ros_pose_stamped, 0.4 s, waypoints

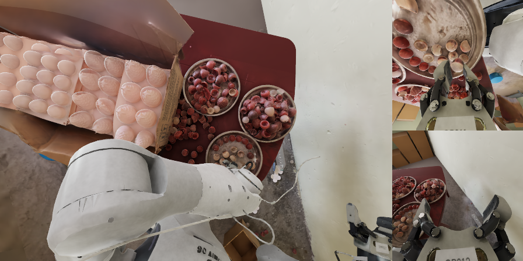R 456 -350 297, 92 25 -29, 25 -97 -2, 126. L 295 -7 79, -4 -7 -100, -99 12 3, 26. Camera 389 200 704, -3 -2 -100, 53 -85 0
right_pose: {position: {x: 0.4555, y: -0.3501, z: 0.2974}, orientation: {x: -0.798, y: -0.097, z: -0.589, w: 0.083}}
right_gripper: {position: 0.1262}
left_pose: {position: {x: 0.2954, y: -0.0072, z: 0.0794}, orientation: {x: 0.663, y: -0.748, z: 0.010, w: 0.037}}
left_gripper: {position: 0.0260}

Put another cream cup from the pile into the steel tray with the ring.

left_pose: {position: {x: 0.2866, y: -0.0321, z: 0.0758}, orientation: {x: 0.652, y: -0.755, z: 0.011, w: 0.060}}
left_gripper: {position: 0.0200}
